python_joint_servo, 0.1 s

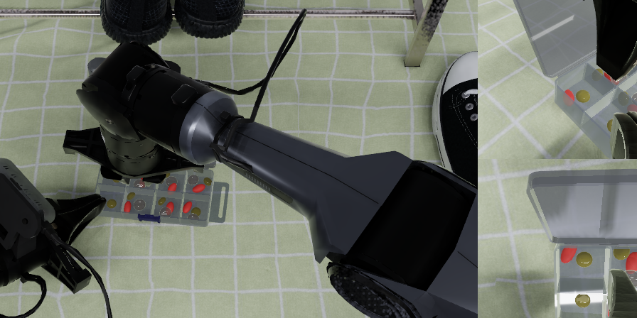R joints 52 135 -113 -2 65 61, 309 94 37, 7 8 -99, -12 -99 -9, 18. L joints -6 112 -10 40 -70 5, 270 144 31, 61 -65 -45, -72 -69 1, 0. Camera 12 -1 714, 42 -3 -91, -1 -100 2
right.servo_j([0.909, 2.352, -1.969, -0.029, 1.136, 1.057])
right.gripper.move(0.018)
left.servo_j([-0.109, 1.956, -0.182, 0.690, -1.221, 0.082])
left.gripper.move(0.000)

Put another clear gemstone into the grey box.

right.servo_j([0.884, 2.266, -1.890, -0.026, 1.156, 1.096])
left.servo_j([-0.115, 1.973, -0.189, 0.669, -1.211, 0.085])
